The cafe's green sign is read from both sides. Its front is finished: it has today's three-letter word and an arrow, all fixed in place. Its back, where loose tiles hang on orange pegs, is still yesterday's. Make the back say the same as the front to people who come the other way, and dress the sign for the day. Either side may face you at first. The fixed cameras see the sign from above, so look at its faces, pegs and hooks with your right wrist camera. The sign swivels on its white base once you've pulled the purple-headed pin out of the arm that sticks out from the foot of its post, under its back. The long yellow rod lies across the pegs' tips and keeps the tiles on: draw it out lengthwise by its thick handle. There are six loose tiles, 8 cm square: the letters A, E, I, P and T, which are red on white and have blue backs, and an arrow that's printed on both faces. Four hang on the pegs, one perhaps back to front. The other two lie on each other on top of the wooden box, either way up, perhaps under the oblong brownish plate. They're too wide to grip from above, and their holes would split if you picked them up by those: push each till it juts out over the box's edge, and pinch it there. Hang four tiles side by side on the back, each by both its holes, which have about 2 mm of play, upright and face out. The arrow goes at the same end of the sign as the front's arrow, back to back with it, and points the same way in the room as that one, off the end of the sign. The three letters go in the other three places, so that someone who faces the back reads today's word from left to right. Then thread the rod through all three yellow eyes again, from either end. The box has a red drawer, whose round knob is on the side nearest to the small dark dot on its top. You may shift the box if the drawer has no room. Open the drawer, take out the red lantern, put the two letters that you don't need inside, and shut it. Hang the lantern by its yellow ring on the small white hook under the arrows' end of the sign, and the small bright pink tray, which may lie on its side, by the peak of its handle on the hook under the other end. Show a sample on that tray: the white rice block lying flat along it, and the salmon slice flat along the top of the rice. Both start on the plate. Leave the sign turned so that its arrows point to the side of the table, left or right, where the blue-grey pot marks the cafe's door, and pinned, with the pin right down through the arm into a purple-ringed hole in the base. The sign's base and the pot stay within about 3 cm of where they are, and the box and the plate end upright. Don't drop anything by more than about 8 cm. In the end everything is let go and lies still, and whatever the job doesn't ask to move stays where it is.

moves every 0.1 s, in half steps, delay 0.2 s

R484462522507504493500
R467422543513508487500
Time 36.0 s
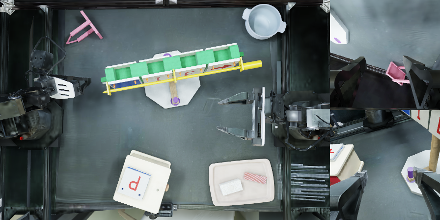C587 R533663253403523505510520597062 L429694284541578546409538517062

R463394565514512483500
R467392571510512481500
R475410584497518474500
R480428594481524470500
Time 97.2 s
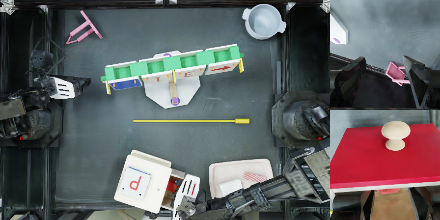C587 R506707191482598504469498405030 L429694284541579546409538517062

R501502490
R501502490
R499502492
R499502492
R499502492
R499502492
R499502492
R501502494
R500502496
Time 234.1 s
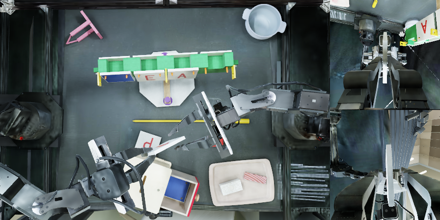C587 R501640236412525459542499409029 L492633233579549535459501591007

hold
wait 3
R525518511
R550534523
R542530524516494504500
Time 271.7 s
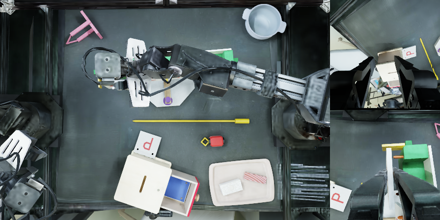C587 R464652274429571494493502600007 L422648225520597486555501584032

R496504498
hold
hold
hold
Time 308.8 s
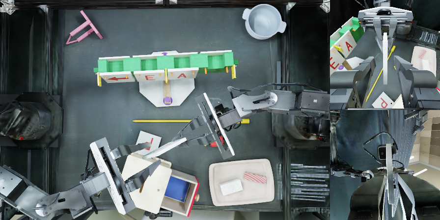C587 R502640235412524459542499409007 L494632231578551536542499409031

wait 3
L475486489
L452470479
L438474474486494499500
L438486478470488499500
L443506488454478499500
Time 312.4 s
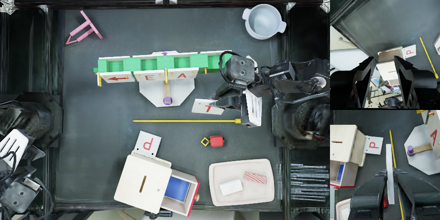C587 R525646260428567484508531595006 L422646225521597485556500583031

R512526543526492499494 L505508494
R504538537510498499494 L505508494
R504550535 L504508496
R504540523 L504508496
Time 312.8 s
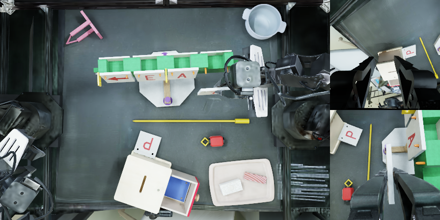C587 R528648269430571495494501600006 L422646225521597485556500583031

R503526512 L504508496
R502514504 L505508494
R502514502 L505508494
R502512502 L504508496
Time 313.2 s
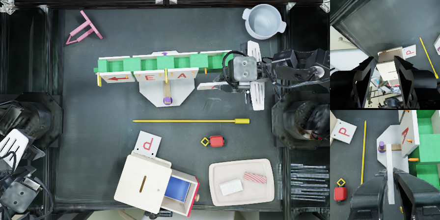C587 R529652272430571496494500600006 L422646225521597485556500583031

R502512502 L504508496
R502512502 L505508494
R502512502 L504508496
R502512502 L504508496
R502512502 L505508494
R502510502 L505508494
R502504502 L504508496
R502502502 L504508496
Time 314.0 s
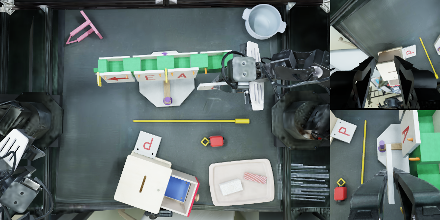C587 R529653272430572495494501600006 L422646225521597485556500583031

L505508494
L504508496
L504508496
L504508496
L505508494
L505508494
L504508496
L504506496
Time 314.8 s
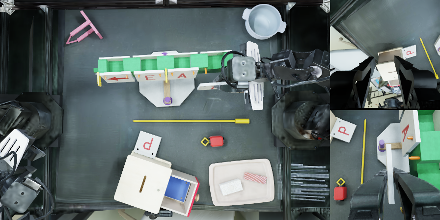C587 R529653272431572496495501600006 L422647225520597486556501583031

L504506496
L504506496
L504506496
L504506496
R503498510502500504494 L504506496
R507496515 L504506496
R506494517499502506494 L504506496
R503494512 L502504498
R501496512
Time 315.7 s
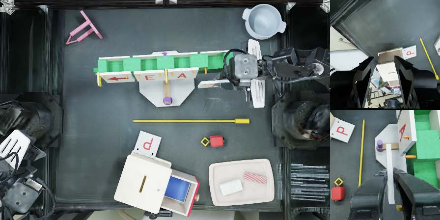C587 R530653274430571496495500600006 L422647225520597486556501583031

R501496514
R500496516
R500496516
R497494512
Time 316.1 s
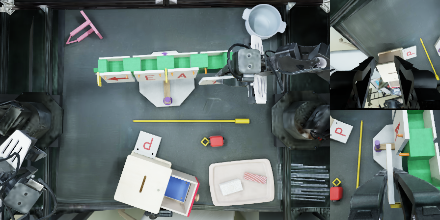C587 R531653276429570496495501600006 L422647225519597486556501583031

R497492510
R495494508
R495492506
R496492504
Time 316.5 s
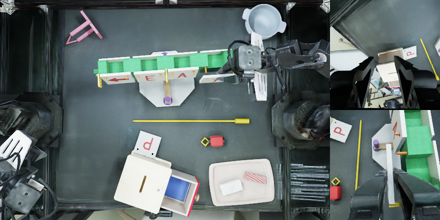C587 R531654278429570495495501600006 L422647225519597486556501583031

R496492504
R496492504
R496492504
R496492504
R496492504
R498494504
R498496502
hold
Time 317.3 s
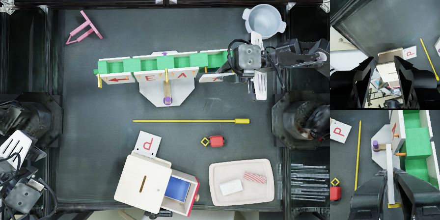C587 R531653278429570496495501600006 L422647225519597486555501583031

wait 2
R500500504502498500494
R501502506502494502494
R501502506
R502500504
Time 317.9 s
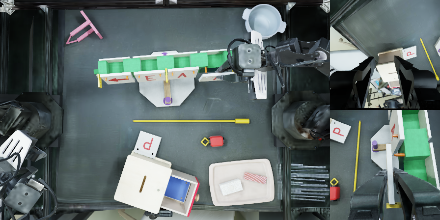C587 R530653279428570496494500600006 L422647225519597486555501583031

hold
hold
hold
hold
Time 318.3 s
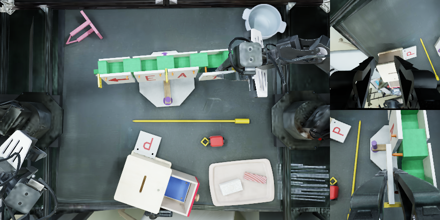C587 R531653279428569495493500600006 L422647225519597486555501583031

hold
R500500502498500500494
R500500504496500500494
R499498506
R500500504
R500502502
R500504502
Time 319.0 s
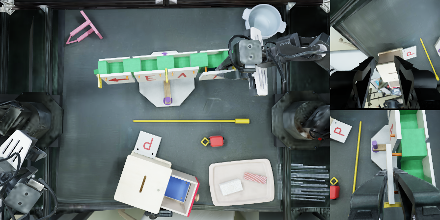C587 R531653280428569493492502600006 L422647225519597486555501583031

R500506502
R499506506
R501506508
R501504510
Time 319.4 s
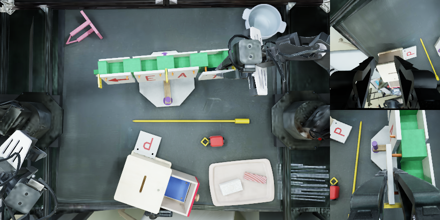C587 R530653280428569493492502600006 L422647225519597486555501583031

R501502508
R499502506
hold
hold
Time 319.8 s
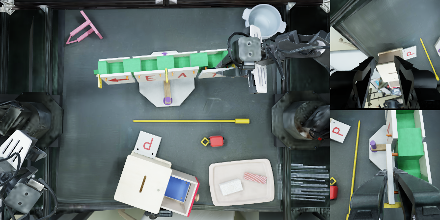C587 R530654281428569493492502600006 L422647225519597486555501583031

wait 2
R500498504
R499500508
R499500510
R499500512
R499500506
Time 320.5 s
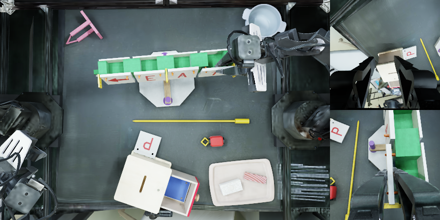C587 R530654283428569493492502600006 L422647225519597486555501583031

hold
R500498500498500500526
R500498500498500500526
R500498500498500500519
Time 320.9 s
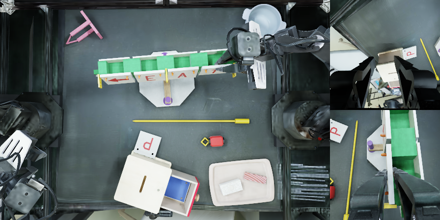C587 R530654284428569493492502600009 L422647225519597486555501583031

hold
hold
hold
hold
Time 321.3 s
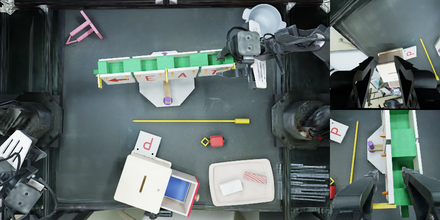C587 R530653284428569493492503600031 L422647225519597486555501583031

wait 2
R512478501
R526456501
R534448479508492499500
R533452455514482497500
R533482411515472491505
R535508379515464488505
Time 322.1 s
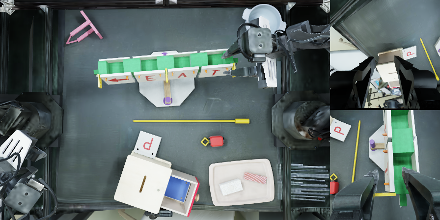C587 R534647282429570492490501599031 L422647225519597486555501583031

R541554376502476476507
R550590391492492465500
R556618421488508459506
R560632442492516457500
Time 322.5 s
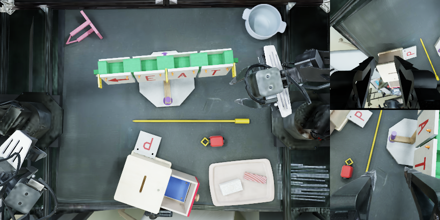C587 R539647266435574487475496597038 L422647225519597486555501583031

R564638460498520458500
R568638467504518460500
R573638473510516463500
R575634476513514467500
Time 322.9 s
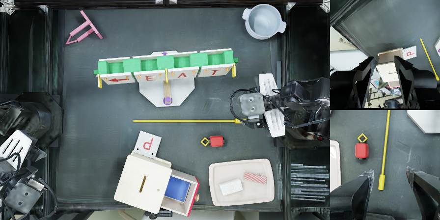C587 R550669254456589487488508599043 L422647225519597486555501583031

R572628481515512473500
R568624485514508479500
R545612495511502487500
R526602499507498491500
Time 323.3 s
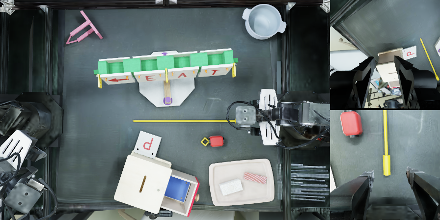C587 R561691250471596496501504600043 L422647225519597486555501583031

R516566502505496494500
R514536501502496496500
R514518499
R514514499503498494500
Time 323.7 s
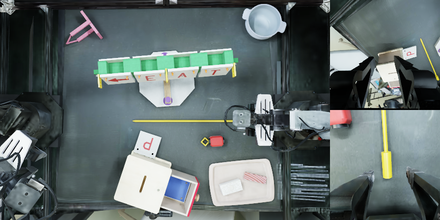C587 R564704249473596500503501600043 L422647225519597486555501583031

R514514501503498494500
R514514499503496494500
R512512499502496496500
R514512499502496496500
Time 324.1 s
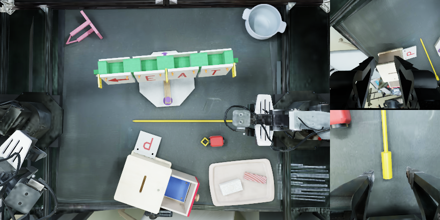C587 R564704249474596500503501600043 L422647225519597486555501583031

R512510499
R514510499
R514512499
R512512499
R512512499
R512510501
R514510501
R514510499
R512512501
R512512501
R512510499
R514510501
R514510501
R514512499
R512512501
R512512501
R514510499
R514528499503496494500
R516544498503494494500
R519548496503494494500
R517544496503496494500
R516538498503496494500
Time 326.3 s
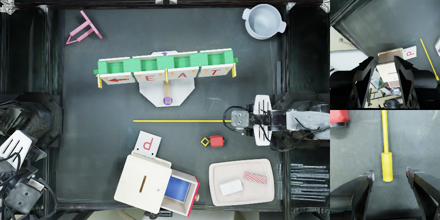C587 R564708249474597500502501600043 L422647225519597486555501583031

R516534500503496494500
R518528500503496494500
R516526500502496496500
R516526498502496496500
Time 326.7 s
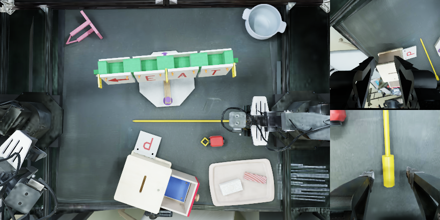C587 R564712249475597500502500600043 L422647225519597486555501583031

R516528498502496496500
R518526500502496496500
R518520500500496496500
R518514500501496494500
